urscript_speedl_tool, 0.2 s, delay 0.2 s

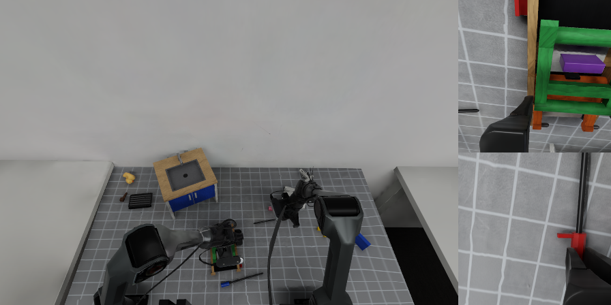R 230 950 422, -17 98 -3, -18 0 98, 12. L -22 915 312, -5 96 27, -99 -2 -12, 84. Camera 965, 0 78 63, 100 0 0

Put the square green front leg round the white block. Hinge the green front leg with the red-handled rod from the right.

speedl(in_tool([0.000, 0.000, 0.000, 0.00, 0.00, 0.02]), a=5) # right
rq_move(255) # right
speedl(in_tool([-0.002, 0.001, 0.001, 0.00, 0.00, 0.00]), a=5) # left
rq_move(146) # left
